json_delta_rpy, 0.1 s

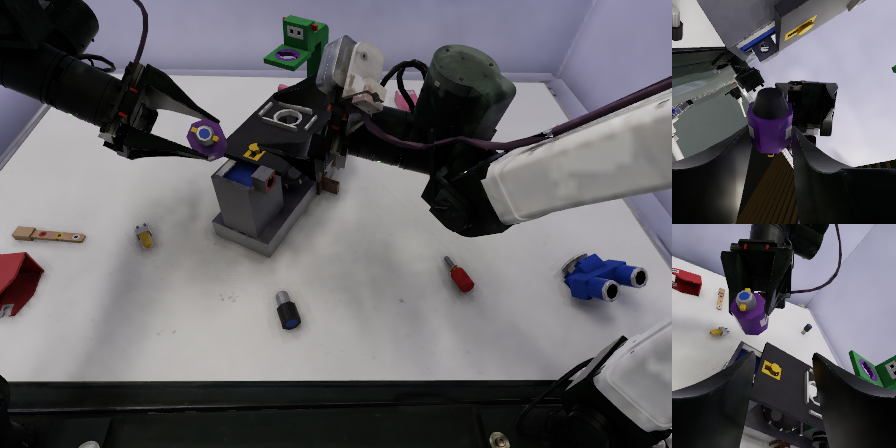R 291 24 220, 23 97 12, 81 -26 53, 57. L 278 111 207, -1 -84 -53, 79 -34 52, 38. Camera -85 -25 483, 64 -4 -76, -3 -100 3

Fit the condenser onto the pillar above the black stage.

{"right": {"grip": 0.64}, "left": {"position": {"x": 1.7, "y": -2.0, "z": 1.1}, "rotation": {"roll": -1.1, "pitch": 0.8, "yaw": 0.1}, "grip": 0.00}}
